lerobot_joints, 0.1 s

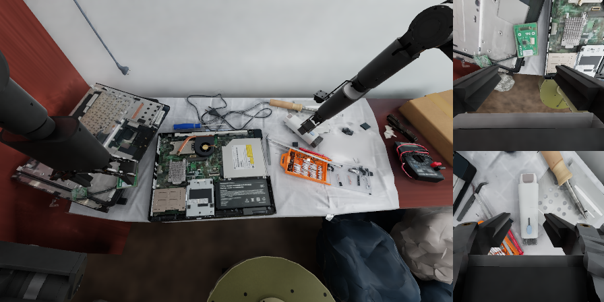R joints -31 102 74 -42 10 88 -16, 590 -107 64, 19 11 -97, 59 -81 2, 53. L joints -126 -79 112 -112 -34 140 -39, 404 423 131, -1 1 -100, 1 -100 -1, 78. Camera 240 184 555, 48 -5 -88, -6 -100 2
{"right_j1.pos": -31.3, "right_j2.pos": 102.0, "right_j3.pos": 73.8, "right_j4.pos": -41.5, "right_j5.pos": 10.1, "right_j6.pos": 87.9, "right_j7.pos": -16.2, "right_grip.pos": 69, "left_j1.pos": -125.9, "left_j2.pos": -78.6, "left_j3.pos": 111.6, "left_j4.pos": -112.3, "left_j5.pos": -33.7, "left_j6.pos": 139.7, "left_j7.pos": -39.0, "left_grip.pos": 100}

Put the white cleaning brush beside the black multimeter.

{"right_j1.pos": -31.1, "right_j2.pos": 102.3, "right_j3.pos": 73.8, "right_j4.pos": -41.1, "right_j5.pos": 9.8, "right_j6.pos": 87.6, "right_j7.pos": -16.1, "right_grip.pos": 70, "left_j1.pos": -125.9, "left_j2.pos": -78.6, "left_j3.pos": 111.6, "left_j4.pos": -112.3, "left_j5.pos": -33.7, "left_j6.pos": 139.7, "left_j7.pos": -39.0, "left_grip.pos": 100}
